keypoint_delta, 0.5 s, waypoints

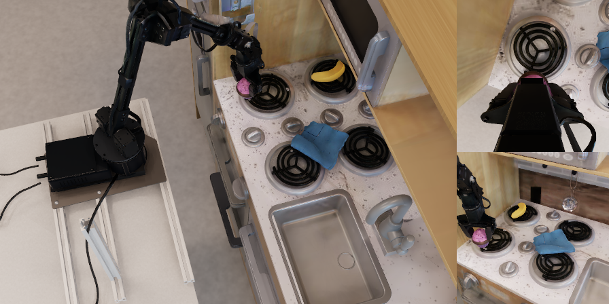R 42 1064 776, 10 99 6, 62 -1 -79, 44. Camera 1148, 0 87 49, 100 0 0

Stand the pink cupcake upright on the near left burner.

R556510527508500493493500507
